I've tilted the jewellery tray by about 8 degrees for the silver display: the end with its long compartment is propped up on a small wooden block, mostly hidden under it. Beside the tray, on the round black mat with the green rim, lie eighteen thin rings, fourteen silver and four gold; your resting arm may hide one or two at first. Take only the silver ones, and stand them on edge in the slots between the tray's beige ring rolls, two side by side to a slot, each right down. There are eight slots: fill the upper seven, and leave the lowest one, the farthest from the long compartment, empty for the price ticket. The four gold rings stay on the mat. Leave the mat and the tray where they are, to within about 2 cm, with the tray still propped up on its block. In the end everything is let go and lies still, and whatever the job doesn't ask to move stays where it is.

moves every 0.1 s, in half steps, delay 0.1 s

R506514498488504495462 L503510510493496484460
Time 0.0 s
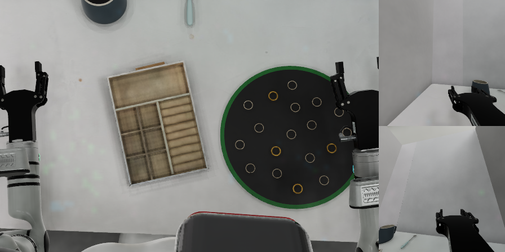C579 R568714322487472595599498513062e586688228 L418742328489501599599497511062e432694239

R514530495475508492462 L503522518488492471460
R511536487467508492474 L508518503486492465460
R499538484467508492493 L520514495484492465479
R485534481468506494500 L529510488484494465490
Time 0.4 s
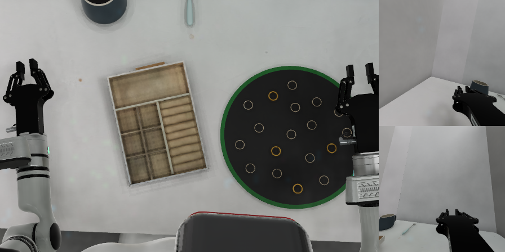C579 R568720321491489599599494508025e595684219 L422745331487511598596478516016e425692232

R483534479468508494500 L525508482482494465500
R481530481468506494500 L527506482482496465500
R479530481468504496500 L527504482484496465500
R477528482468500496500 L527504480484498465500
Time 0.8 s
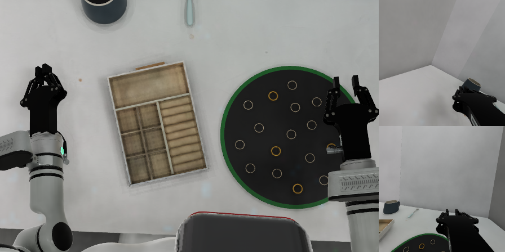C579 R564726317496513599599489506024e597681208 L429746329489526596587456522009e420688222

R475528480466498496500 L531504480482502465500
R475526480468496496500 L529504480482504465500
R471524482468494500500 L529502482482504465500
R469522482470490498500 L529502480480504467500
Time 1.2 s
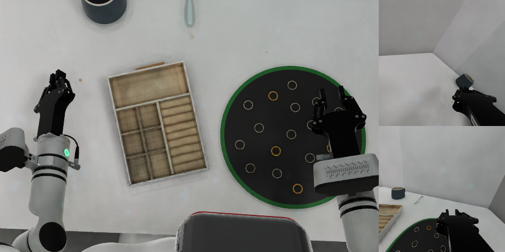C579 R559732313495537593598484512024e594679199 L436746326499540592574438528009e416683216

R467520482472488502500 L533500480480506467500
R467524482474486498500 L533500480480506467500e464470498
R471524484473482492500 L531500480478506467500e455468511
R471522484475478490500e562488586 L533498482476508470500
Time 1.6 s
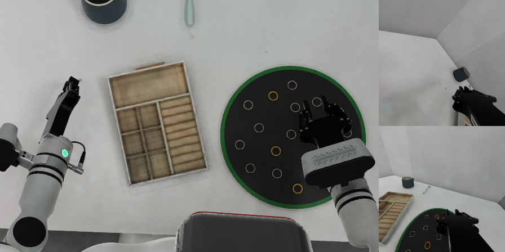C579 R552737310488555583596484525024e599678203 L443746322513551585558427535009e410678215

R473520486479478489500 L533496484476508470500
R473522484479478489500 L533496484474506474500
R471520484481476487500 L531496484470504478500
R471520486481476487500 L529494488469500482500
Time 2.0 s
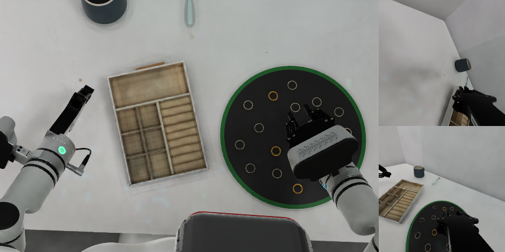C579 R545743306479570568588482545024e608675222 L452746316530564571541424550009e398668227

R471520486481476487500 L525492490467498486500
R471520486483476485500 L529492490465494490500
R469520484483476485500 L529492490466490496500
R469522484481476485500e484480595 L533492490468486500500
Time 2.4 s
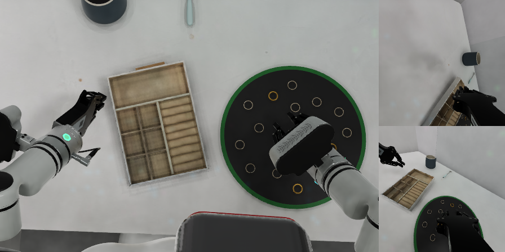C579 R540747302477579556578481560024e610673238 L457746313533576556533435568009e392660245

R469520486481478483500e476478596 L533492488468484502500
R473520488481478481500 L537494486468480504500
R467520486481480483500 L539494485470480506500
R467520488479482483500 L543494483472478506500
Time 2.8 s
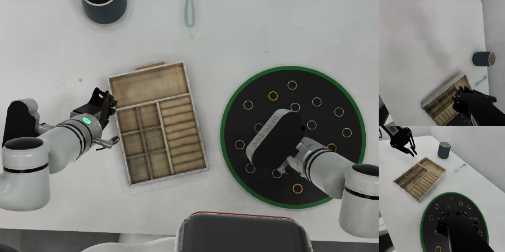C579 R534751299479589540565482574024e604669256 L462745310524588540523454586009e398658266

R465520486477482484500 L541494479472476506500
R469518488477484484500 L539496479472476508500
R471516488477486484500 L535498482474476508500
R477514491475488484500 L529498484476474508500
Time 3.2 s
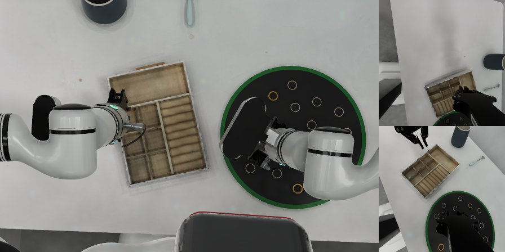C579 R529756296487597523553487584024e592665269 L469745306513596525507474596009e411660280

R479512491475488484500 L523500484477472510500
R484510493477490485500 L521500487479476509500
R484508493479492487500 L521498489482480507500
R490504497489498493500 L512498493492490503500
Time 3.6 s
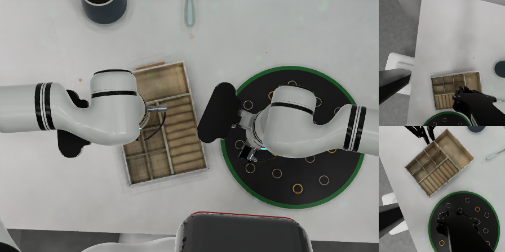C579 R526758295498600505545496589024e579662277 L472745304503599511489489599009e423662288

R488504497494500498500 L512500493496496502500
R492508497494498496500 L509502491494494502500
R492506499 L510500493
R492508497 L508500493
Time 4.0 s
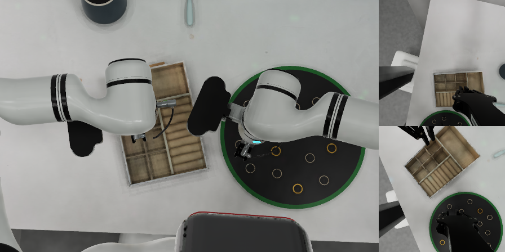C579 R525759295501600500544499590024e573662278 L474745302501600507484493598009e427662289

R496510498 L509502491
R498508498 L510502493
R500504498 L506500498
hold
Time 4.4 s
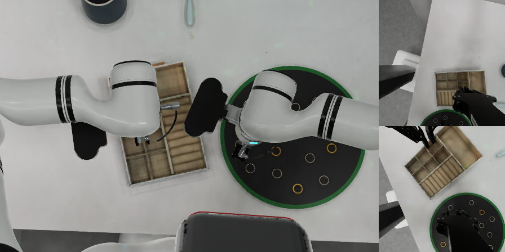C579 R524761295501600500544500590024e572662278 L476745301501600507483493598009e428663290

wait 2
R498510500
R498518500
R498518498
R498514498
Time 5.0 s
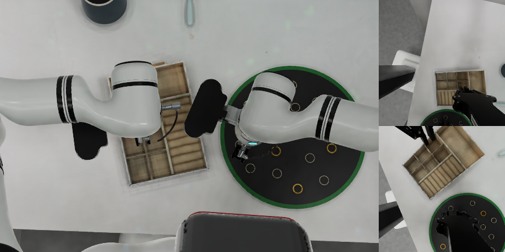C579 R524763295501600500544500590024e571663277 L476745301501600507484493598009e428663290

R500514498
R500512500
R500508500
R498506500
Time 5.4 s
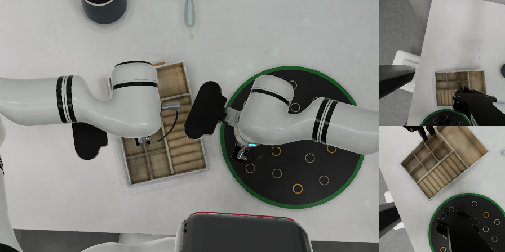C579 R524765295501600500544500590024e570664277 L476745301501600507484493598009e428663290

R500506498e496490506
R500506498e497490508
R500502504
R500504504
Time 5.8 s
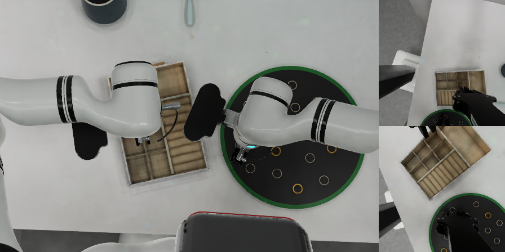C579 R524766294501600499543500590024e570663277 L476745301501600507484493598009e428663290

R500504504
R500502504
R500502504
R500502504
R500502504
R500502504
R500502504
R500502504
R500502504
R500502504
R500502504
R500502504
R500502504
R500504504500500500495
R500506504500500500495
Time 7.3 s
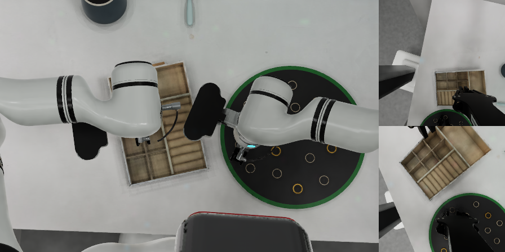C579 R524767294501600499543500590022e570663277 L476745301501600507484493598009e428663290

R500506502500500500492
R498502500500500500493
R498500498500500500494
R500500498500500500495
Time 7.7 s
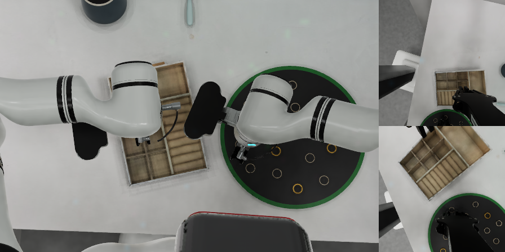C579 R524767295501600499543500590018e570663277 L476745301501600507484493598009e428663290

R498488498503498508507 L513500485491488493500
R498476500503498514500 L528502468483478483500
R500472496503496518500 L533506458477474482500
R493474486506496524500 L531508456475474482500
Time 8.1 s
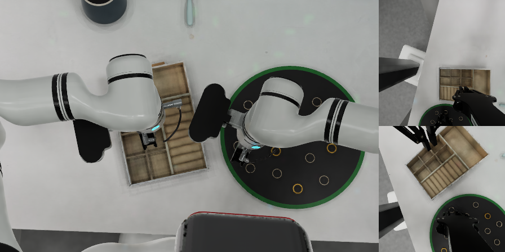C579 R523763293493600501541502591018e578663276 L481745297509600498472504596009e427665288

R486480473506496526500 L533508458477474482500
R488488471506498526500 L531508458477474482500
R486490469506498526500 L533508458475474482500
R488492469508500526500 L533508460475474484500
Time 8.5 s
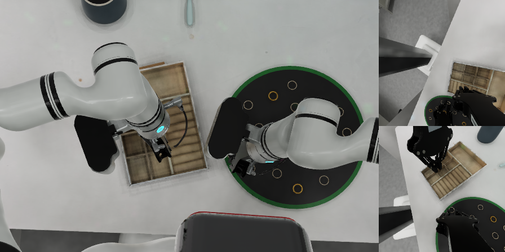C579 R519760288476597504538506592018e589664272 L487746290522597487459521589009e425669284

R484492467508502524500 L535508460475474484500
R484494467508502524500 L535508460475472484500
R482492467510502523500 L532510462475472486500
R484494467512504523500 L532508464477472485500
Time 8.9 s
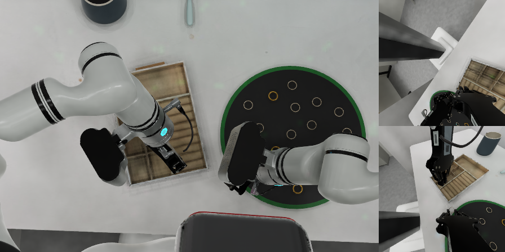C579 R515759281459591509537507593018e600669261 L494747282536590476447541574009e423674278

R484494471514506523500 L528508470477472485500
R486496475513506521500 L524508474475470486500
R489496481513506521500 L519508481475470488500
R491496485515508521500 L517506483477470487500
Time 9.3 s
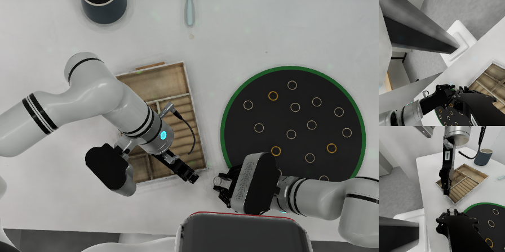C579 R511757275445581519539504592018e606674244 L499749277550582471438557554009e421679271

R495498488513508517500 L513504487479474489500
R495498486511506515500 L511506487481478491500
R496498494507504510500 L508504493492488495500
R497500492502502504500 L508504493496492496500
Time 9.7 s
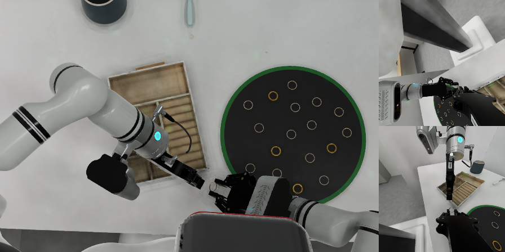C579 R509757273437572529542501591018e608676230 L502750274559574469435567536009e420682266

R494496494504502504500 L510504495496492496500
R494496494 L506504496496494496500
R494496496 L506506496
R492494497 L508506495
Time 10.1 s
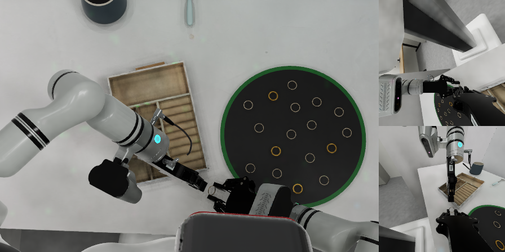C579 R508756271435570531544501590018e608677226 L503751273562572470435569532009e420683263

R494494498 L506506496
L502504500
hold
hold
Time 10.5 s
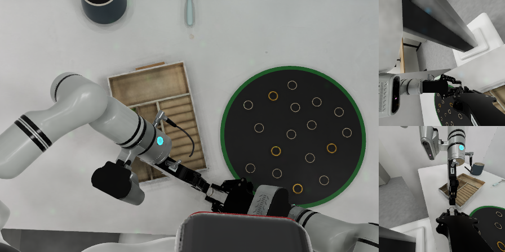C579 R507756271435570531543501590018e607677225 L504751273563572470435569532009e421684263

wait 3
R500502500 L500506498
R500504500 L502510496
R500504500 L506510494
L510510495
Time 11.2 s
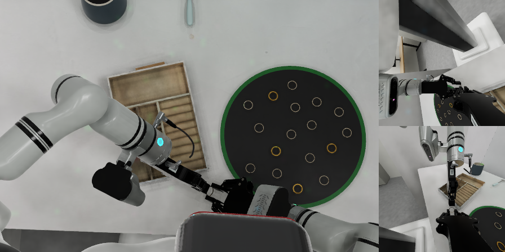C579 R508756271435570531544500590018e607677225 L504753272563572470435569532009e421684263

L506506498
L506506498
L508508495
L506506496
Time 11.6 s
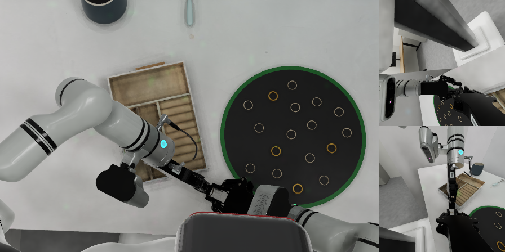C579 R508756271435570531544500590018e607677225 L506754272563572470435569531009e422685262

hold
hold
hold
hold
L500500500500500500490
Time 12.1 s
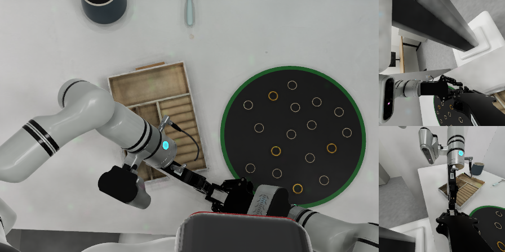C579 R508756271435570531544500590018e607677225 L506755272563572470435569531009e423685262

L502502500500500500490
hold
hold
hold
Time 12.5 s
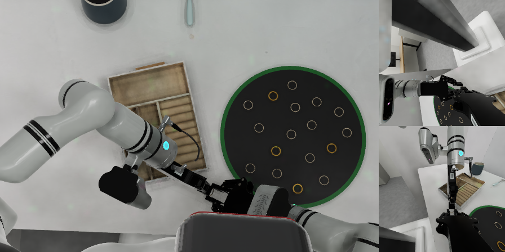C579 R508756271436570531544500590018e607677225 L507755271563572470435570531001e423685262

hold
R500498500500500500514 L500500500
R500498500500500500506 L500498500
R524500498497498492500 L487492513506508506499
R550504495495498484500 L474486526515518513499
